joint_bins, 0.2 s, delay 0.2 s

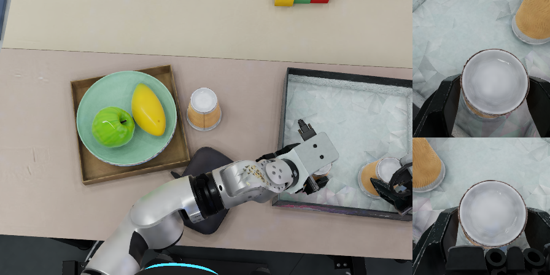R joints -34 -88 54 35 71 -6 55, 293 -333 69, 58 43 -69, 59 -81 -1, 56. L joints -83 -8 -54 39 -63 51 12, 302 -205 69, 37 -62 -69, -86 -51 0, 55. Camera 76 -23 911, 30 2 -95, 6 -100 0

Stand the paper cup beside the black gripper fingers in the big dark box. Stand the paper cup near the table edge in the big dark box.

128 128 128 128 128 128 128 167 128 127 128 129 128 128 129 170
